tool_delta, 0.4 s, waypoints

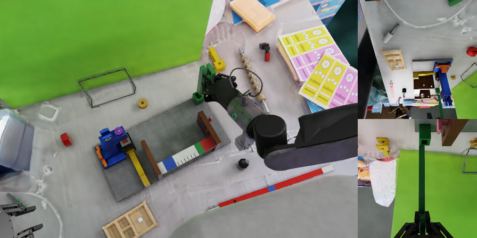R 74 728 369, -41 49 77, -89 0 -46, 8. L -298 685 28, 64 69 33, -45 -1 89, 32. Camera 928, 0 94 34, 100 0 0

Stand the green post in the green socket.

R504506499499499499492 L500500500500500499501
